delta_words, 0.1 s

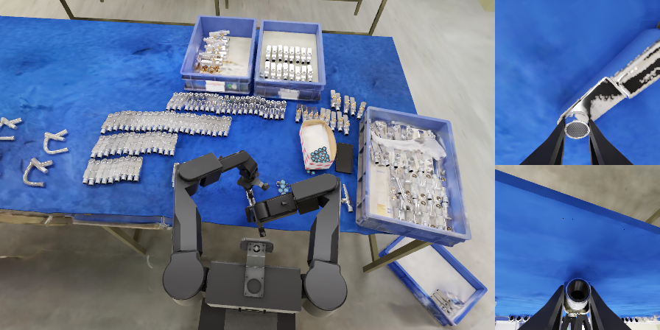R 44 1198 477, -12 87 48, -97 0 -26, 24. L 15 1191 589, 1 100 -9, -54 -7 -84, 22. Camera 1220, 1 86 52, 100 -1 0

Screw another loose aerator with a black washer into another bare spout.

R right 0 tipaway 0 close 8 L right 1 near 2 open 13
